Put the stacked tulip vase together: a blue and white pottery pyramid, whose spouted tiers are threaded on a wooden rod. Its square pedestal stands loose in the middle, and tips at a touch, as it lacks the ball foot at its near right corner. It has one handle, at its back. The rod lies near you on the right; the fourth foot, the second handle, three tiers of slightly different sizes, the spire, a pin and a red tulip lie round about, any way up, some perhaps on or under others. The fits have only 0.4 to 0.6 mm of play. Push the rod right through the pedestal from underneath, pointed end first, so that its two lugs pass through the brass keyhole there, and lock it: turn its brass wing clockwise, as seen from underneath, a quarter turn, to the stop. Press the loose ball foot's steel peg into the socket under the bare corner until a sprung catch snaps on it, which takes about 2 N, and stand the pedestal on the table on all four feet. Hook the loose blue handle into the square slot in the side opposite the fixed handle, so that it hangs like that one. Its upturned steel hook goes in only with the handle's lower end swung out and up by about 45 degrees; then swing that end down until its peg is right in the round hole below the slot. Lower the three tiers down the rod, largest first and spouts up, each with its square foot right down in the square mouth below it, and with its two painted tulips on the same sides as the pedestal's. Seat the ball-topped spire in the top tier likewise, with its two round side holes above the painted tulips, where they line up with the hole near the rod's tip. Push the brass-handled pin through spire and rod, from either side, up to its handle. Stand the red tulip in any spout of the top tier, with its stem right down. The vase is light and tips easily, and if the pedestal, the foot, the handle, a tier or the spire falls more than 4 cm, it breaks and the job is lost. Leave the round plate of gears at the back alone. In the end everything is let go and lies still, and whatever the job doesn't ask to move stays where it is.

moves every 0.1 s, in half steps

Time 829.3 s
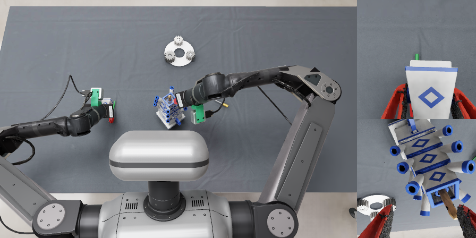C573 R506727339466592521410475465057 L434763346514581556599487494034

R513494509496510504500 L522482501492498497490
R513496509496510506500 L522482503492496497490
R513498509493512508500 L524482502488496495490
R517500509492514507500 L528476506488496495490
R517500509492514505500 L526476506488494497490
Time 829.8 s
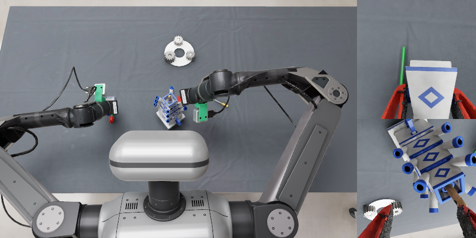C573 R509727340463591519409468474057 L439758345515586548599484499034

R516502507492512505500 L524478506488494497490
R516504507492512507495 L526478506488496497490
R518504507490514507495 L526480506486494497490
R518504507490514507500 L526480506486494497490
R515504509492512505500 L528478506488496497490
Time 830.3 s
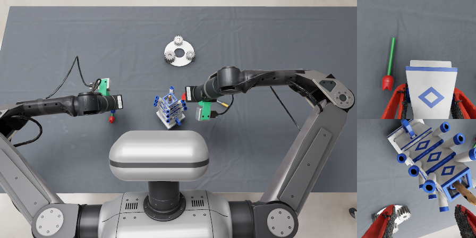C573 R513728340459590515409461486053 L445753345515592537598482505034

R516504507492512505500 L526478504488494497490
R516504507492514507500 L526480504488494495490
R518506507492514507500 L528480504486494495490
R519508509490514507500 L526480504486494497490
R517508509490514507500 L530478506488496497490
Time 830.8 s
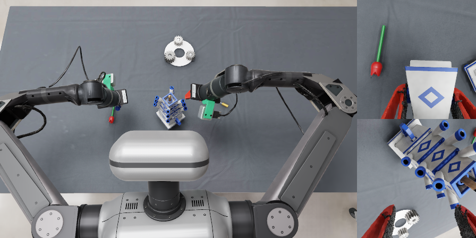C573 R516729341455588512411455498053 L450748344516595526597481512034

R517506509492512505500 L528480504488496495490
R516506507492512505500 L526482504488494495490
R516508507492512507500 L526482504486494495490
R518508507492512507500 L530480504486494495490
R520510507490514507500 L532480504486494495490
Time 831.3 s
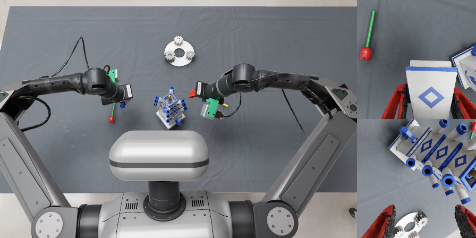C573 R519731342450586510414449510053 L455744344517597515596480519034

R518508507492514505500 L530480504488494495490
R518510507492514505500 L530480504486494497490
R516510507490514507500 L530480502486494497490
R518512507490514507500 L530480502486496497490
R519510509490514507500 L528480502486496497490
